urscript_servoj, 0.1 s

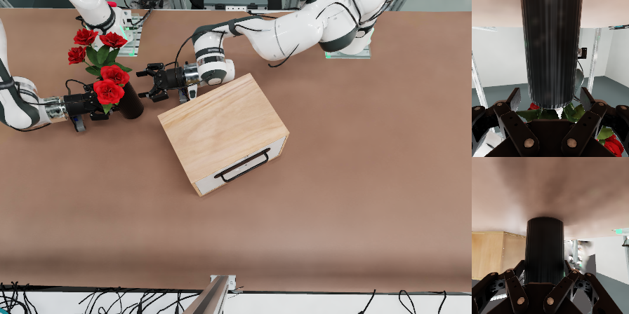R joints -11 31 -7 -129 51 88 13, 342 -413 99, -35 90 -24, -93 -36 0, 89. L joints -31 72 -49 -77 -147 144 20, 317 -325 148, 21 -98 0, 98 21 1, 88. Camera 894 47 1022, -33 -1 -94, -1 100 -1
servoj([-0.1916, 0.5415, -0.1209, -2.2566, 0.8942, 1.5410, 0.2282]) # right
rq_move(0) # right
servoj([-0.5376, 1.2481, -0.8603, -1.3457, -2.5581, 2.5156, 0.3571]) # left
rq_move(1) # left

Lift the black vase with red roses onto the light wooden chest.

servoj([-0.1952, 0.4748, -0.1253, -2.3681, 0.9664, 1.5936, 0.2080]) # right
servoj([-0.5417, 1.2693, -0.8764, -1.3183, -2.5435, 2.5346, 0.3636]) # left
